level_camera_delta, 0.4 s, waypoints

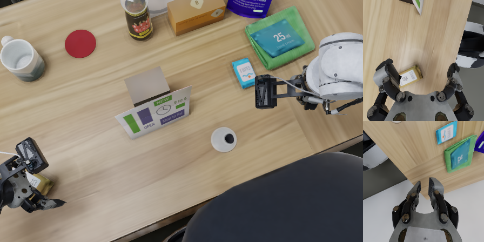R 273 834 301, 0 98 17, -2 -17 98, 20. L -305 897 111, 53 78 33, 59 -6 -81, 120. Camera 1039, 0 96 27, 100 0 0

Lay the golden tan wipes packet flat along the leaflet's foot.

R499500501500500500501 L465518500491536522500
